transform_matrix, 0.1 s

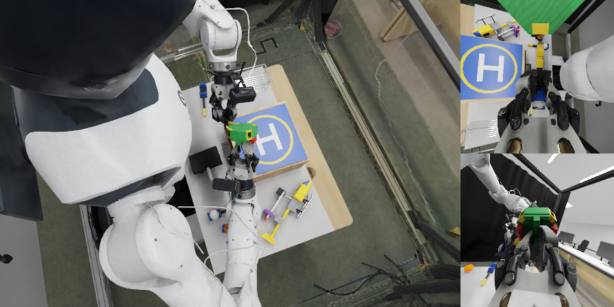R 251 -52 381, 21 75 63, 82 -48 30, 10. L 233 53 314, -21 -74 -64, -96 2 29, 10. Camera 145 -257 1072, 8 25 -96, 95 -32 0
right matrix: -0.528 0.823 0.211 0.251 -0.451 -0.482 0.751 -0.052 0.720 0.301 0.626 0.381; gripper: 0.010
left matrix: 0.204 -0.957 -0.205 0.233 -0.669 0.016 -0.743 0.053 0.714 0.289 -0.637 0.314; gripper: 0.010

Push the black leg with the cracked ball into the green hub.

right matrix: -0.527 0.823 0.211 0.251 -0.451 -0.482 0.751 -0.052 0.720 0.301 0.625 0.381; gripper: 0.000
left matrix: 0.206 -0.959 -0.194 0.234 -0.673 0.005 -0.740 0.052 0.711 0.283 -0.644 0.320; gripper: 0.000
